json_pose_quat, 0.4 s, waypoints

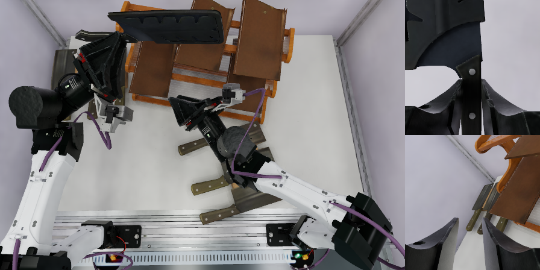R 341 65 306, 84 53 13, 45 -55 -70, 30. L 392 173 454, 50 -83 24, 14 -20 -97, 22. Camera 56 15 885, 31 -2 -95, -1 -100 1
{"right": {"position": [0.341, 0.065, 0.306], "rotation": [0.470, -0.657, 0.074, -0.585], "gripper": 0.030}, "left": {"position": [0.392, 0.173, 0.454], "rotation": [0.217, -0.156, 0.595, -0.758], "gripper": 0.022}}

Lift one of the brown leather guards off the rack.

{"right": {"position": [0.350, 0.085, 0.265], "rotation": [0.463, -0.622, 0.226, -0.590]}, "left": {"position": [0.400, 0.184, 0.465], "rotation": [0.236, -0.167, 0.579, -0.762], "gripper": 0.000}}
